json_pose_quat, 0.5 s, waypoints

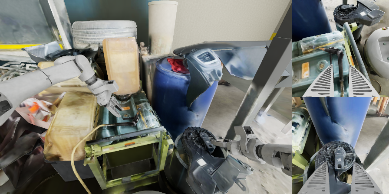R 468 -403 639, 70 6 -71, 8 -100 -1, 74. L 593 183 750, 9 -42 -90, -100 -1 -9, 45. Base. Camera 43 24 1221, 84 0 -55, 0 -100 1
{"right": {"position": [0.468, -0.403, 0.639], "rotation": [0.018, -0.924, -0.034, -0.380], "gripper": 0.074}, "left": {"position": [0.593, 0.183, 0.750], "rotation": [0.119, 0.685, -0.694, 0.186], "gripper": 0.045}, "base": [0.000, 0.000, 0.000]}

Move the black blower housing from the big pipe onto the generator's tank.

{"right": {"position": [0.511, -0.397, 0.573], "rotation": [0.013, -0.922, -0.039, -0.384]}, "left": {"position": [0.604, 0.172, 0.675], "rotation": [0.122, 0.690, -0.690, 0.183], "gripper": 0.046}}
